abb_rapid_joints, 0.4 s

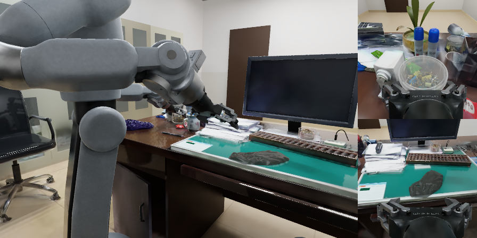R joints -121 72 70 136 20 -33 -37, 300 -330 156, 78 23 -59, 28 -96 -1, 102. L joints 66 -59 -14 -97 -56 24 -50, 576 374 31, 74 35 -57, 42 -91 -1, 92. Camera -142 -814 313, 50 84 -21, 86 -51 0
T_ROB_R: MoveAbsJ [-120.9,71.9,70.1,135.7,20.2,-33.0,-36.6], vmax, fine, tool0;
T_ROB_R: g_MoveTo 101.8;
T_ROB_L: MoveAbsJ [66.5,-58.7,-13.8,-96.8,-56.5,23.5,-50.3], vmax, fine, tool0;
T_ROB_L: g_MoveTo 91.6;

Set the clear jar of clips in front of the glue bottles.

T_ROB_L: MoveAbsJ [65.2,-58.1,-11.4,-94.5,-57.2,21.2,-49.9], vmax, fine, tool0;
T_ROB_L: g_MoveTo 70.5;
